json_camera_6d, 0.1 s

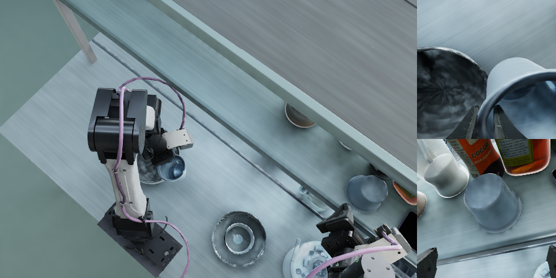R 297 172 777, 43 -53 73, 64 75 16, 88. L -123 56 1181, 22 42 88, 37 80 -47, 12. Camera 1305, 0 -31 -95
{"right": {"position": [0.297, 0.172, 0.777], "rotation": [0.634, -0.398, -0.663, 0.642, 0.749, 0.165], "gripper": 0.088}, "left": {"position": [-0.123, 0.056, 1.181], "rotation": [0.903, -0.428, -0.027, 0.366, 0.802, -0.472], "gripper": 0.012}}

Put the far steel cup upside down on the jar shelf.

{"right": {"position": [0.284, 0.178, 0.784], "rotation": [0.722, -0.382, -0.576, 0.599, 0.763, 0.245], "gripper": 0.089}, "left": {"position": [-0.092, 0.067, 1.158], "rotation": [0.866, -0.489, -0.109, 0.371, 0.773, -0.515], "gripper": 0.000}}
